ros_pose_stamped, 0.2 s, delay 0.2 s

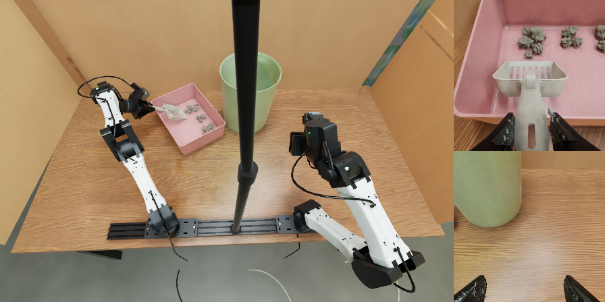R 223 -211 309, 81 -1 -58, -1 -100 0, 50. L 519 372 138, 43 -69 -58, -85 -53 0, 21. Camera -189 48 909, 51 -2 -86, -3 -100 0
right_pose: {position: {x: 0.2233, y: -0.2106, z: 0.3088}, orientation: {x: 0.889, y: -0.004, z: 0.458, w: 0.001}}
right_gripper: {position: 0.0503}
left_pose: {position: {x: 0.5194, y: 0.3717, z: 0.1376}, orientation: {x: 0.776, y: -0.432, z: 0.402, w: 0.221}}
left_gripper: {position: 0.0213}

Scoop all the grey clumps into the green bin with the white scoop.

right_pose: {position: {x: 0.2233, y: -0.2107, z: 0.3089}, orientation: {x: 0.889, y: -0.004, z: 0.458, w: 0.001}}
right_gripper: {position: 0.0515}
left_pose: {position: {x: 0.5343, y: 0.3441, z: 0.1433}, orientation: {x: 0.784, y: -0.431, z: 0.391, w: 0.216}}
left_gripper: {position: 0.0000}
